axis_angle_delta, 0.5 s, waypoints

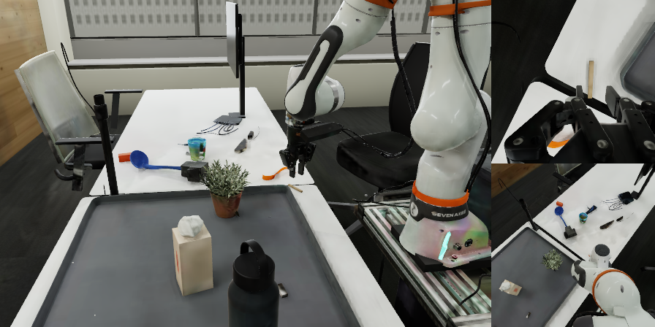R 250 -358 60, 0 0 -100, 88 48 0, 34. Camera 550 759 593, -11 -91 -40, -99 12 0

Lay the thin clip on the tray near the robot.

position: 0.2 0.2 -4.4; rotation: -0.41 0.89 0.20 0.2; gripper: 3.4
